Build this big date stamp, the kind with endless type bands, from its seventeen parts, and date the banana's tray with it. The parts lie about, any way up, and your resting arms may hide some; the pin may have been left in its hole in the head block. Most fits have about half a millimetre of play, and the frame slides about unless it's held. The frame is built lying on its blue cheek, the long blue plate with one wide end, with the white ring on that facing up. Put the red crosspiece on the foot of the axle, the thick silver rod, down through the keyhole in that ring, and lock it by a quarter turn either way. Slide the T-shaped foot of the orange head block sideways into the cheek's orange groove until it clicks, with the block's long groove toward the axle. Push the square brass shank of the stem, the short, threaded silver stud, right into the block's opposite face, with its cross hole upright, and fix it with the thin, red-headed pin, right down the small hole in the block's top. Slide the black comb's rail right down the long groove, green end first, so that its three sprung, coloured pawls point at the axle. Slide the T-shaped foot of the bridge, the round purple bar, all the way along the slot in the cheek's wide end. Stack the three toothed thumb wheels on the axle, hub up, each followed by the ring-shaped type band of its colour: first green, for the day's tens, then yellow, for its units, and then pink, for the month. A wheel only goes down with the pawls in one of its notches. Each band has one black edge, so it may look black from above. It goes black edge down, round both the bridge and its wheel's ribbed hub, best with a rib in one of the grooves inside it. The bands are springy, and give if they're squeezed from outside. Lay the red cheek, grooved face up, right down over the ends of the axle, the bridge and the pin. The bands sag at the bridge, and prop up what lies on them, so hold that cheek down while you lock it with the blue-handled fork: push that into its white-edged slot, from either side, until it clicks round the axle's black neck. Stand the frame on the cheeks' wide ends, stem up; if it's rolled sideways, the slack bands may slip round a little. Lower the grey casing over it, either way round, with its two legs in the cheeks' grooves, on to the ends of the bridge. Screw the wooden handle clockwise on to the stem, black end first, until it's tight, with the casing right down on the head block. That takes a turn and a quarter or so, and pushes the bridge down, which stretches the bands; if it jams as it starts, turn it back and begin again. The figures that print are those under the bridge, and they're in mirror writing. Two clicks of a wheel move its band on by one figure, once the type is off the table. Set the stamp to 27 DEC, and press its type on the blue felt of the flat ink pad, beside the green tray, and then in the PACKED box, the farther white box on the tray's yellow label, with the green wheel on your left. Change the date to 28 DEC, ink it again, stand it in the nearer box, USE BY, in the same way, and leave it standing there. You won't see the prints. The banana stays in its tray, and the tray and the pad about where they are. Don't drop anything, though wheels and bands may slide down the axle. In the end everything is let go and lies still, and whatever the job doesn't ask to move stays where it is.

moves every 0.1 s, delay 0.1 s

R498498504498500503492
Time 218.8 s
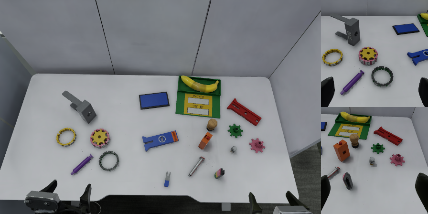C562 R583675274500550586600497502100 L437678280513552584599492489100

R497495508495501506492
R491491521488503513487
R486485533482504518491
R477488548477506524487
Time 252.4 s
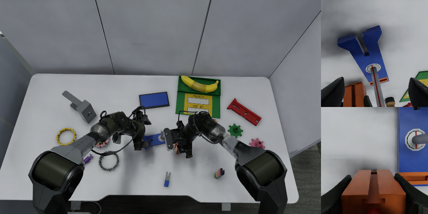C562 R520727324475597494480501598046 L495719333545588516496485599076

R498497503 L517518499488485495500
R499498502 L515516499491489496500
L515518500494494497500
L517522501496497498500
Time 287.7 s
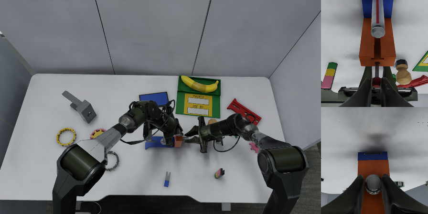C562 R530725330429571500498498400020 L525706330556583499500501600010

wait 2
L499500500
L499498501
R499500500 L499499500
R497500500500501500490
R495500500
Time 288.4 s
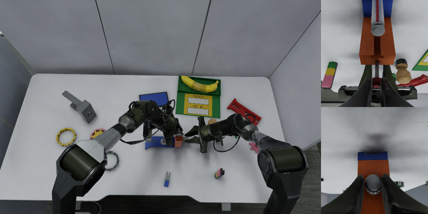C562 R530725330429571500498498400020 L525705330556583499500501600010

R494500500500502499490
R493499500
R492499500500501500490
R495499500
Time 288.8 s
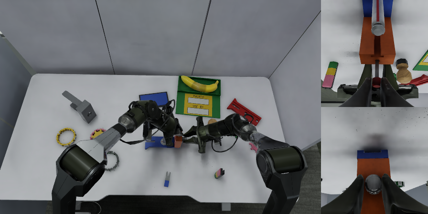C562 R528725330429571500497497400020 L525705330556583499501501600010

R496499500
R496499500
R496499500
R496499500
R497499500
R497499500
R497499500
R498499500
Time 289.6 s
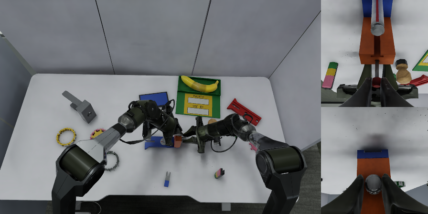C562 R528725330430571500497497400020 L525705330556583499501501600010

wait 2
R500500501 L499500500
R502501502501501500490 L497501501
R502501502 L497501501
R502501501 L497501500
R502501501 L498502501
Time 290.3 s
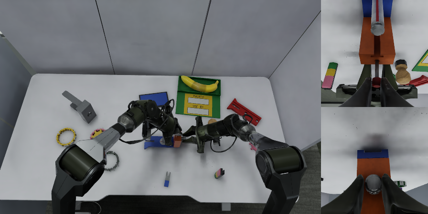C562 R527725330429571501496497400020 L524705330556583499500501600010

R503501501 L499504501
R503501502 L499505501
R503501501 L499506501
R503501501 L499508501
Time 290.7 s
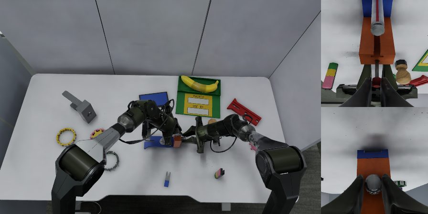C562 R527725330429571501496498400020 L524705330556583499501501600010

R503501501 L499509501
R502500501 L499511501
R502500501 L499513501
R502500501 L499512502
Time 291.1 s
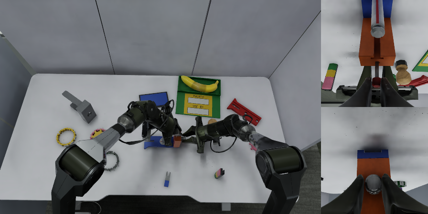C562 R527725330429571501496498400020 L524706330556583499501500600010

R502500501 L499514502
R502500501 L499516501
L499516502
L499516501
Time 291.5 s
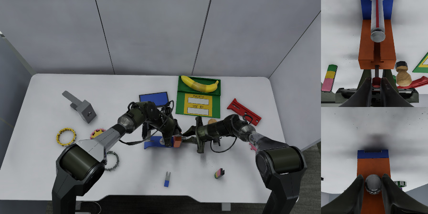C562 R527725330429571501496498400020 L524708330556583499501500600010

L499516501
L499513501
L498511501
L498510501
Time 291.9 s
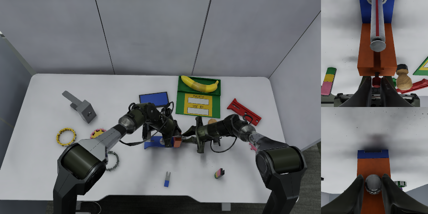C562 R527725330429571502496498400020 L524710330556583499501500600010

L498509501
L498509501
L498509501
L498508501
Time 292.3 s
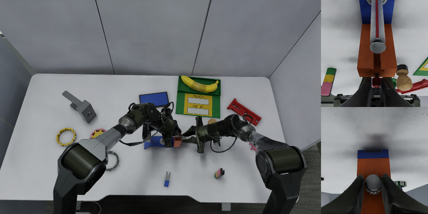C562 R527725330429571502496498400020 L524710330556583499501500600010

L499506500
L499502500
L499502500
R500500500500499500514 L499501500
R500500500500499500514 L499500500
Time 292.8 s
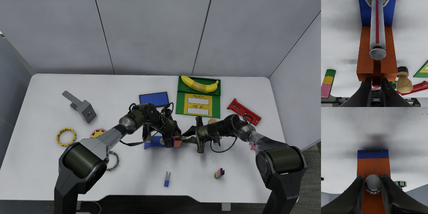C562 R528725330429571502496498400020 L524712330556583499501501600010

R500500500500500500512 L499499500
L500498499
R502497501 L500498499500501500519
R505495501 L500499500500501500519
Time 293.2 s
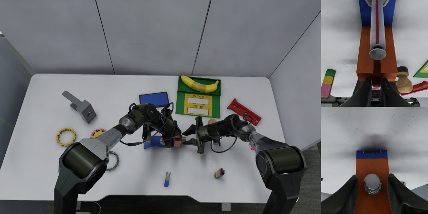C562 R528725330429571501497498400033 L524712330556583499500501600013

R512488501 L500499499500501500514
R518483501 L500499497
R529479495499501498505 L498495496
R537476489499502496505 L495492496
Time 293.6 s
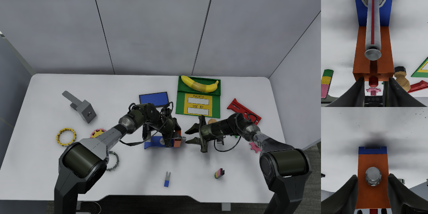C562 R531721330429571501497499400034 L524712331557582500500500600027

R544479478499503494506 L488480497
R546484468499504493500 L481469497500501501500
R551489455498505490506 L468459499506503502500
R555491446498506488505 L459455501511505504500
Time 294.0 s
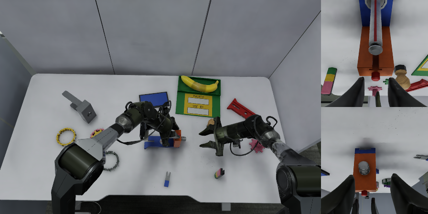C562 R545713323434575504493499400041 L521707331556583499501500600027

R552495443498507488507 L444455500518509508500
R547499443498507488505 L434456499523513511500
R535502453497506491500 L419456494529516516500
R526504461497504493500 L409455489532518519500
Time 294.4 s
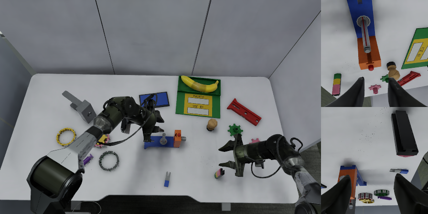C562 R561710305445583507486500401049 L503694332551585511510481598027

R517504473498503495500 L408460482532518522500
R511504481498502496500 L412465478530517524500
R506503489499502498500 L417471472527516527500
R503502494 L419475469525516529500
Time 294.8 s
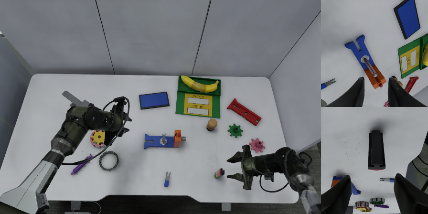C562 R566711296450586508484499401049 L473682327536587533534455583027

R501502497 L424479465522514530500
R501502498 L428483463520513530500
R501502498 L440488466516511527500
R501502498 L451491469512509525500
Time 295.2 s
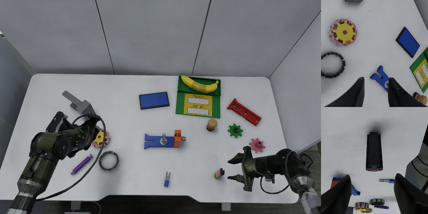C562 R566711295450586508483499401049 L449677317517585551559450563027

L466494478508506518500
L477495485506504513500
L487496492503502507500
L493496495502501504500
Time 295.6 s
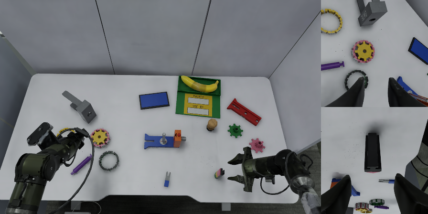C562 R566711295450586507482498402049 L438676311506582557572457554027

L496496497502500502500
L496496498
L497496498
L497496498
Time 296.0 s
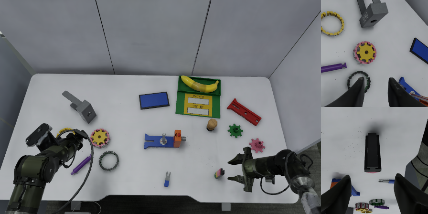C562 R566711295450586507482498402049 L437676311505581558573457554027

L498497499
L498498499
hold
hold
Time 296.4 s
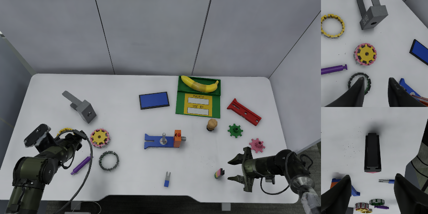C562 R566711295450586507482498402049 L436675311504581559573457553027

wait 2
R498502501
R496505501
R493511501
R491514502
R490515502
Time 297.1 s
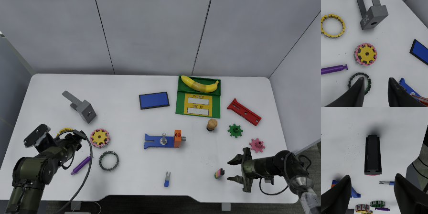C562 R566713295451587508482499402049 L436675310504581559573457553027

R492510502
R493509502
R493508502
R492509501
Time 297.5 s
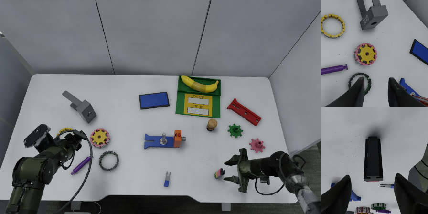C562 R564716295451587508481499402049 L436675310504581559573457553027

R492509501
R493509501
R493509501
R494507501
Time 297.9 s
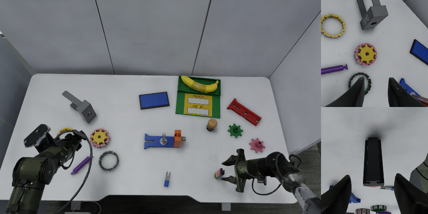C562 R563719296451587508481499402049 L436675310504581559573457553027

R495504500
R497502500499499501460
R497502500499499501460
R497502500499499501465
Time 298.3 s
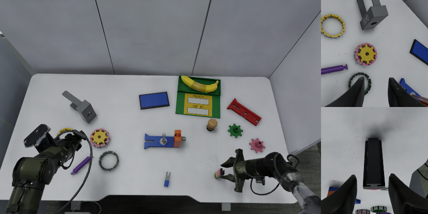C562 R562720296451587508481499402031 L436675310504581559573457553027

R497501500499499501476
R498501500500499500476
R498501500500499500476
R498501499
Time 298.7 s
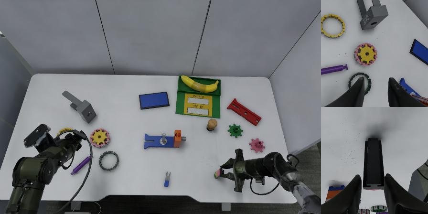C562 R562720296451587508481499402026 L436675310504581559573457553027

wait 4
R500498500
R501496500
R501488501
R501481501
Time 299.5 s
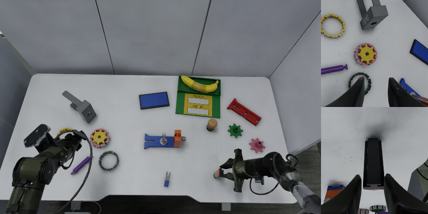C562 R561719296450586508482498402026 L436675310504581559573457553027

R498469510502499500490
R496460518504499500490
R486455535506498500490
R478453547507497500490
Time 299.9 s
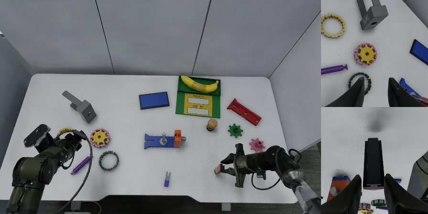C562 R560710302450586509484501401026 L436675310504581559573457553027

R465453555506496501490
R456455557503496501490
R449462549501496501490
R447468540499497501490
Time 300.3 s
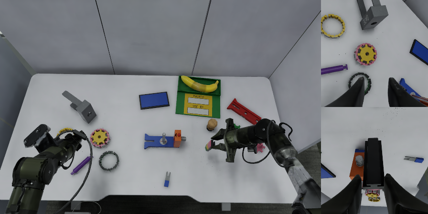C562 R549698319449585512489507401026 L436675310504581559573457553027

R444475529497497501490
R441479523496497501490
R448487514495497500490
R456493507495498499490
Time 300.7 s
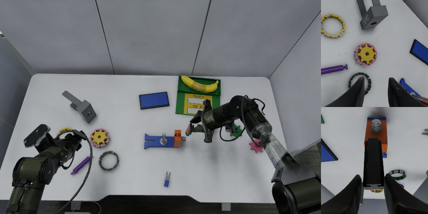C562 R529692331447585506494504400026 L436675310504581559573457553027

R472500500496499499490
R483503497497500499490
R493503498
R497501500
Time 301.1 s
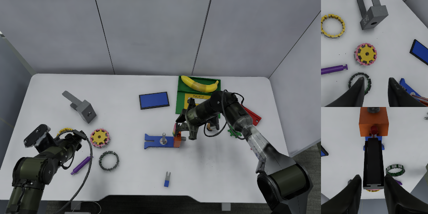C562 R519694331448586500496497400026 L436675310504581559573457553027

R500498502
R501498501
R502497502
R502496502
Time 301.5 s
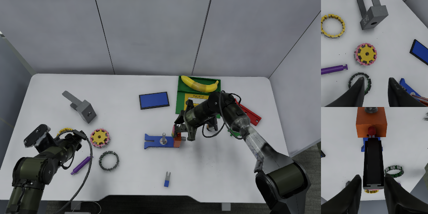C562 R518695331449586499497497400026 L436675310504581559573457553027

R502495502
R502495502
R502494502
R502495501
R502495501
R501496501
R501496501
R501498500
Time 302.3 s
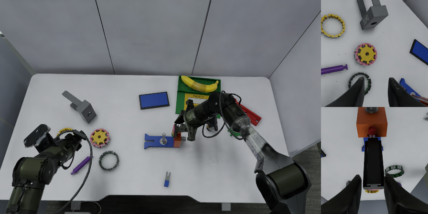C562 R518695331448586499496497400026 L436675310504581559573457553027

hold
hold
hold
hold
